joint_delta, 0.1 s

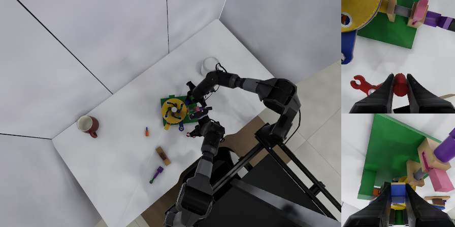R joints 18 116 -74 39 46 87, 374 -92 88, 8 50 -86, -99 13 -1, 18. L joints -62 115 -83 12 55 -49, 233 -44 103, 17 -4 -98, -30 -96 -1, 17. Camera 240 140 1022, 15 -12 -98, -63 -78 0

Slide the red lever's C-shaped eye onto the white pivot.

R500500500500500500490 L511487481490503600485
